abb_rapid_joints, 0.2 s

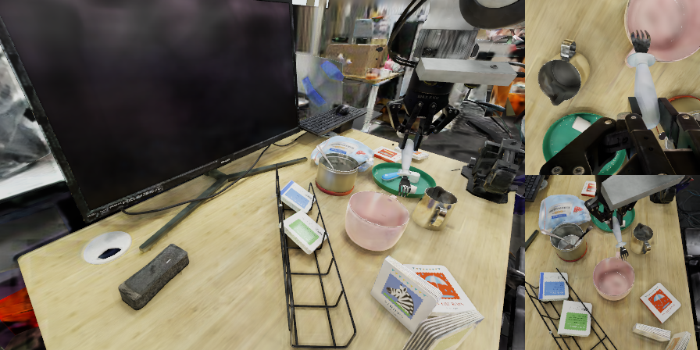R joints -4 -5 -7 -135 2 129 47, 478 -81 212, -1 3 -100, 85 53 1, 23. Camera 372 522 439, 57 -63 -53, -73 -68 3
MoveAbsJ [-3.5,-5.2,-6.7,-134.7,1.8,129.1,47.0], vmax, fine, tool0;
g_MoveTo 23.1;

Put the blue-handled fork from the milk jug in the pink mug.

MoveAbsJ [-3.2,-4.1,-6.3,-134.3,2.4,129.2,48.8], vmax, fine, tool0;
g_MoveTo 0.0;
